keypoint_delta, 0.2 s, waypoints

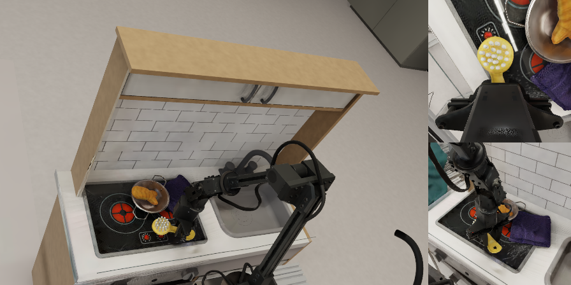R 288 810 559, 1 100 -3, 5 3 100, 23. Camera 912, 30 65 70, 91 -42 0

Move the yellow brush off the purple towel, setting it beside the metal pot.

R497510497500500526496499480
